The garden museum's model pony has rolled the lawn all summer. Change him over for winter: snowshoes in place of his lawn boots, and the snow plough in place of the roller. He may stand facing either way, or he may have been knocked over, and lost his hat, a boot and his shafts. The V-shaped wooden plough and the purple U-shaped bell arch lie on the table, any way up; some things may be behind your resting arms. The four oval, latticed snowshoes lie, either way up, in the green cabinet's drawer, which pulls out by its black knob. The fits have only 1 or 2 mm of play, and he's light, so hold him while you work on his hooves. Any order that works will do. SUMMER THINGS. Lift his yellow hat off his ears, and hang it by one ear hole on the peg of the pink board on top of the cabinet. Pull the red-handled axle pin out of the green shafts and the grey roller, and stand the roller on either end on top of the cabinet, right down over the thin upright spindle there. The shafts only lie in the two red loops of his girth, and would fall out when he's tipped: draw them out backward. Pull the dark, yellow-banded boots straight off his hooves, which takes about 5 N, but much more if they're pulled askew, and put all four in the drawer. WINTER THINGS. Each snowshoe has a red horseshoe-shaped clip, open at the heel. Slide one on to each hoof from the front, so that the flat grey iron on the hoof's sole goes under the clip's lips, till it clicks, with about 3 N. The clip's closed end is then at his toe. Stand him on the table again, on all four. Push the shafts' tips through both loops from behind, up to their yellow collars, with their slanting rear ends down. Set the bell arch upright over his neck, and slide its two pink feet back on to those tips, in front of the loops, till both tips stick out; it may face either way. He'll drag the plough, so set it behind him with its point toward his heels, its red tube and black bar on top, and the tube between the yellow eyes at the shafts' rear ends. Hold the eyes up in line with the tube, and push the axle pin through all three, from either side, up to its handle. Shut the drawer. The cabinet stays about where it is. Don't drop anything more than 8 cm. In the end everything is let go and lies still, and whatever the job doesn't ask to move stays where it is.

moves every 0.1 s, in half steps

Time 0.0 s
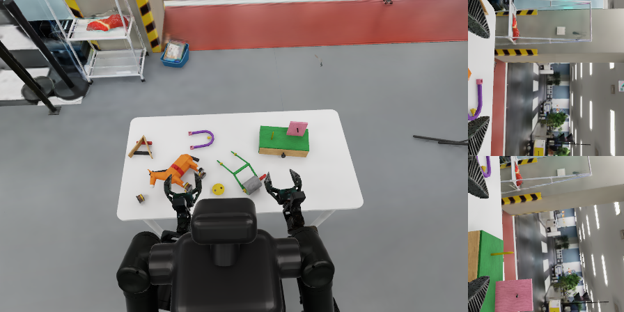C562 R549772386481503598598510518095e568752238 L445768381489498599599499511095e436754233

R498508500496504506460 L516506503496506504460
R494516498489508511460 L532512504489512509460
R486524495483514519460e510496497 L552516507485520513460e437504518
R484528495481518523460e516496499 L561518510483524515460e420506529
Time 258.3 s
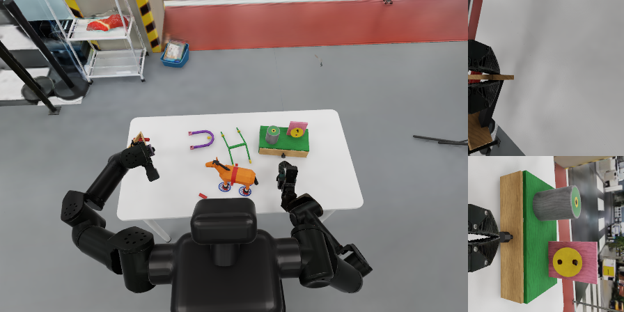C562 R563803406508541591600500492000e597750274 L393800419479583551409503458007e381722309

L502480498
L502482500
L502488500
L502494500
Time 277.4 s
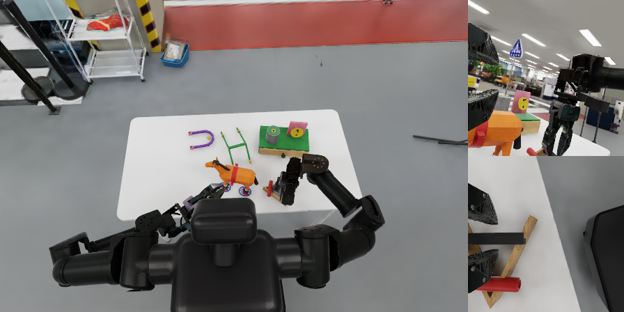C562 R560813370499600500402499521035e607730308 L490762357580498560516597482033e373726276

R485450519504506502500 L473534512472500526500
R476444529506512504500 L475530510472500526500
R461454540508518506500 L475530510474500524500
R453466549507524508500 L477522511479500521500
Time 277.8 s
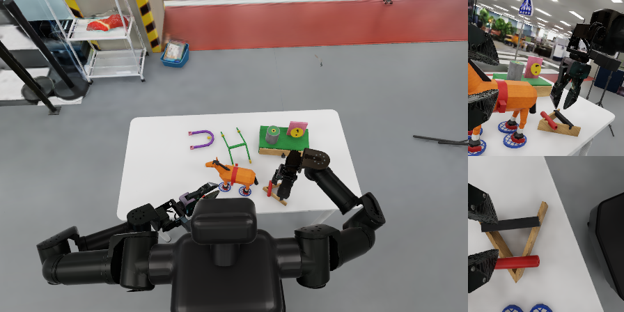C562 R555804376496600504405495532035e607730309 L485770359578525557498593462033e369718277

R455478539505520508500 L483518511483500517500
R464486536506516506500 L481522511481500519500
R466490536506518506500 L475530512475500522500
R462490538506520506500 L471532516472500526500
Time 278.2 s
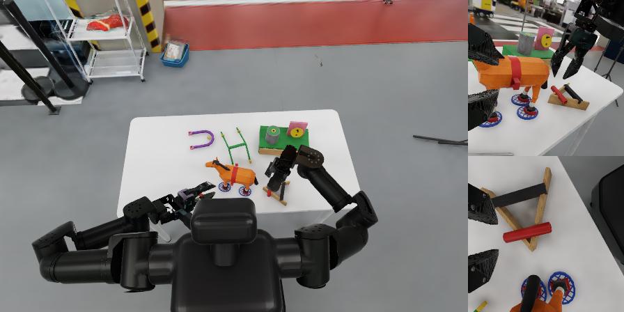C562 R547801383493599508411490544035e603733312 L480778360573547550484583446033e369716279

R464490538504520506500e481506519 L473530516474500526500
R462492538504518506500e481504521 L475528516474500526500
R464492538506518504500 L477530517472500524500
R460494538506518506500 L475530518472498524500
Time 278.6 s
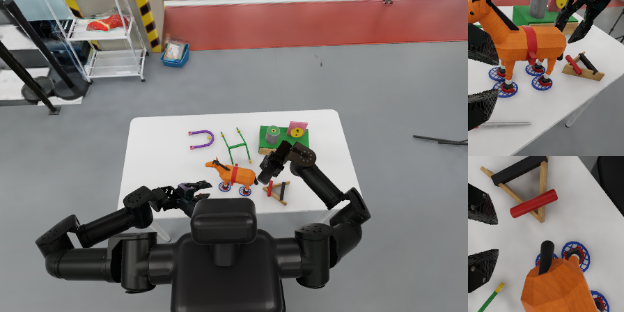C562 R540800391490599513418485555035e598735315 L475786362562569537470565430033e370719284

R460492536504518506500 L471532520474498526500
R462492538504520506500 L473532518472500526500
R462492538506520506500 L475534516472500526500
R464492536506520506500 L475536518472498524500
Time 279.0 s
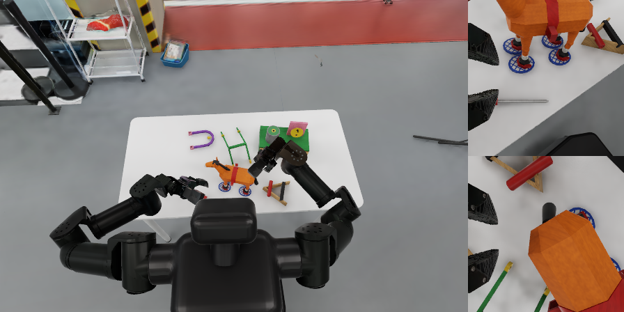C562 R533799398489598518427480566035e591738318 L469794364546586521459542419033e376726293

R462490538506520506500e473504520 L475536516472498524500
R462490538506520506500e471502522 L471538516470498526500
R462492538504518504500 L473536514470500526500
R462494536504518506500 L475534514474500524500
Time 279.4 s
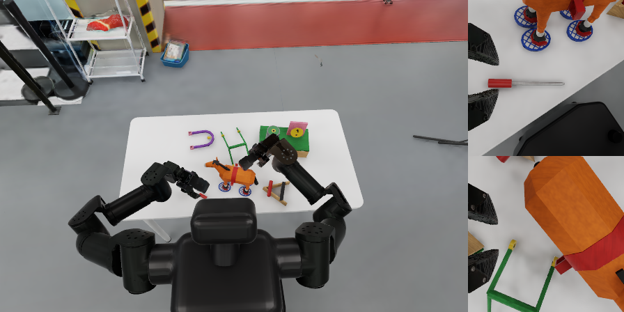C562 R526797405488597522437475574035e586740322 L464801365531595503454518413033e383731303

R462492536506518506500 L477530515477500523500e545518549
R464494536506518506500 L483522511483498517500
R460494536504518506500 L489516509489498511500
R462492538504520506500 L492508503494500506500
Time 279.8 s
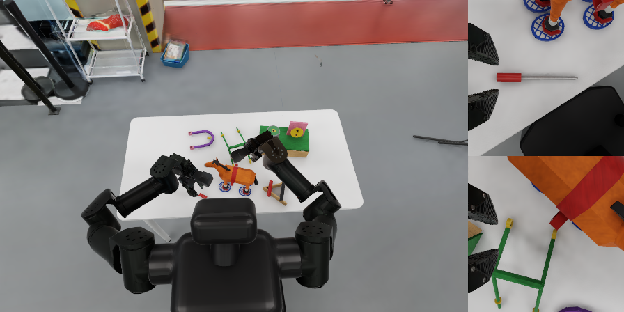C562 R518796413487595528450470581035e577741325 L460806367519598491454501411033e390734311

R462492538504520506500 L496502502
R464492536504518506500
R466494530504516504500
R472494524504512504500
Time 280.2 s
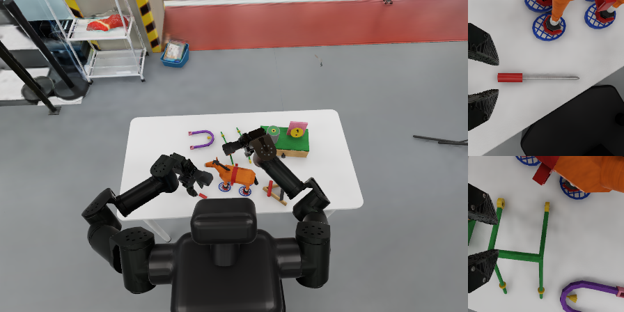C562 R512794420488594532462466586035e568742329 L460806367519598490453500412033e390733311

R477496521504510502500
R485496519502510502500e487488515
R485498511502506502500e493488514 Le494490506
R493496512502504500500 Le494488506
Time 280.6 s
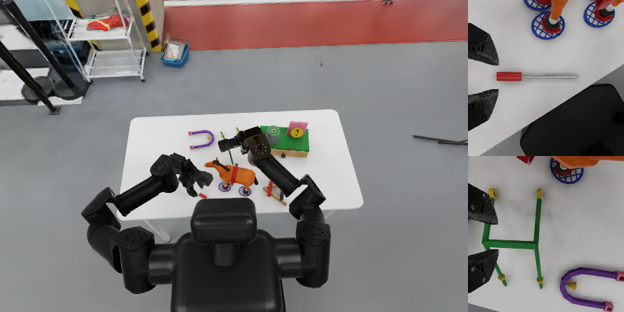C562 R508794423488593534467464587035e565740331 L460806367519598490453500412033e390733311

R493500512502504500500
R489498513502506502500
R487498511502506502500
R491498509
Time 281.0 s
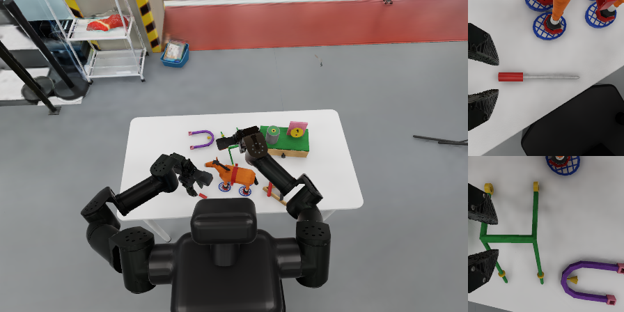C562 R507794425488593536471463588035e563740332 L460806367519598490453500412033e390732312

R496498504e501490508
Re505490508
R502498502
hold
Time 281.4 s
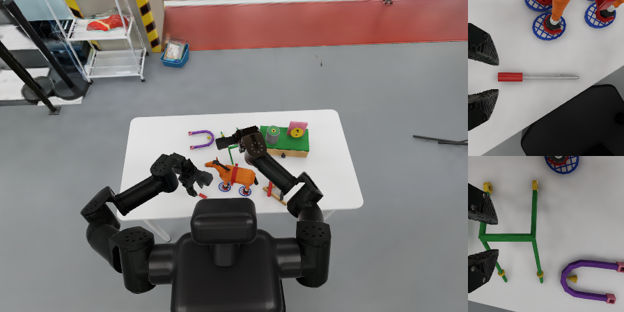C562 R506794425488593536471463588035e563739333 L460806367519598490453500412033e390732312

hold
hold
R498512506 L502514498
R497524512 L504528498
R495538514 L506544494
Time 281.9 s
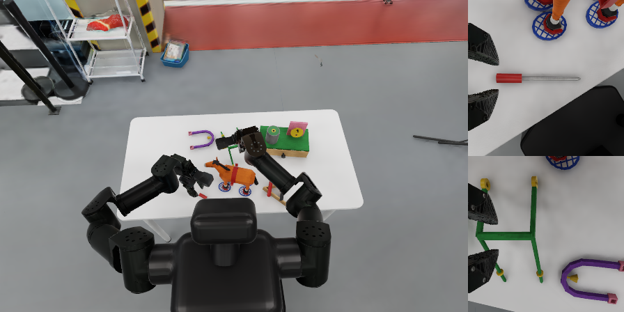C562 R506796427488592536471462588035e561739333 L461809368519598491454501411033e391733312

R495544516 L508550495
R495540512 L506546492
R497534510 L504538492
R498522506e497488510 L502526494
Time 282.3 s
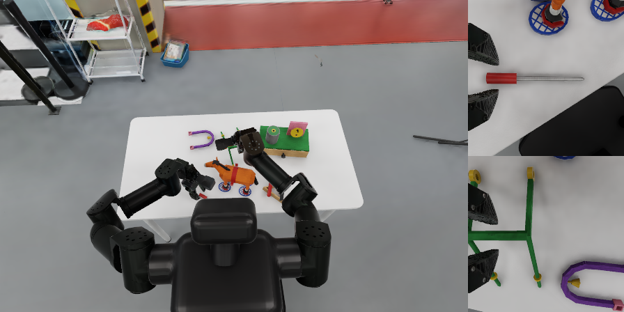C562 R505804429488593536471462588035e558739334 L462817367519598490454500411033e393735311

R498514502e503488510 L502518496
R504504504 L502508498
L502504498
R502502500500502500466 L500502498500502500466
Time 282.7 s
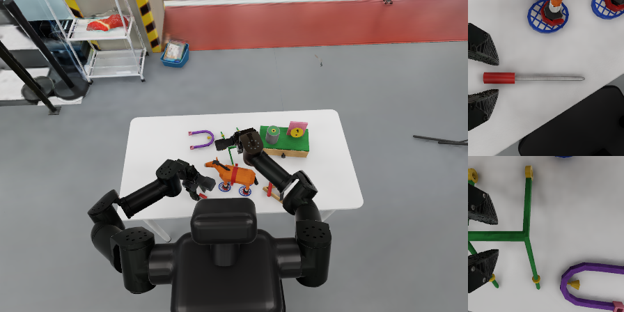C562 R505805430488593536471462588031e558737335 L462818367519598490453500412030e393736311

R502500500500500500466 L500502498500502500466
R500500498500500500474 L500504498500500500475
R500502498500500500488 L498504498500500500486
R500502498500500500487 L500502498500500500486
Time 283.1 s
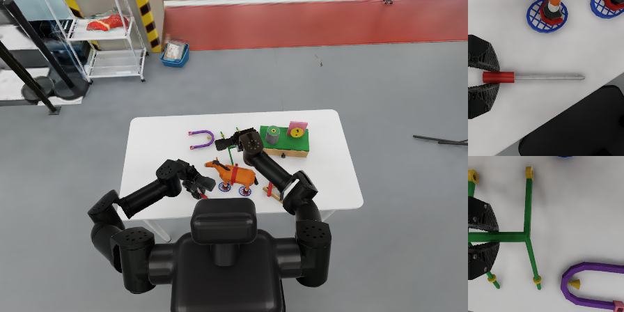C562 R505804430488593536471462588014e559737335 L462818367519598490453500412015e393736311

R500502500500500500487 L500502500500500500486
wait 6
R502482496 L498490500
R502464494 L498478500
R502430494 L498454502
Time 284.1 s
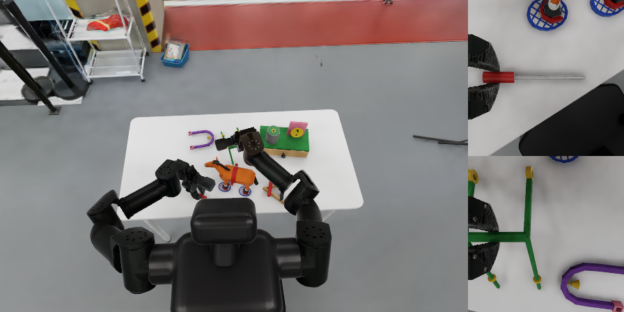C562 R505801428489593535471463588014e560737335 L462816366519598489453499412015e392735311

R502408492 L498434508
R500414498 L497426512
R500436500e521478513 L497426510
R500466500e515482511 L499448508
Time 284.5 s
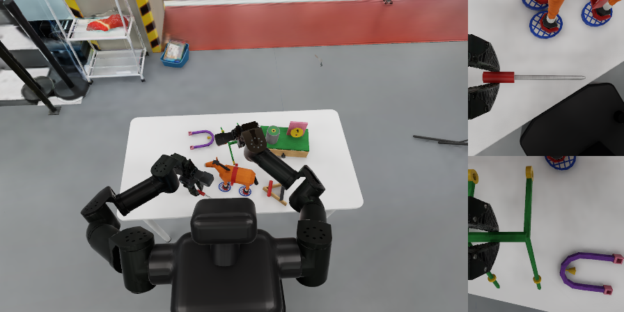C562 R506788427488593536472463588014e564734336 L461804366519598489453500412015e390732312

R502482504 L499468508
R498494500 L500478504
R500494502 L500480504
R500494502 L502486504
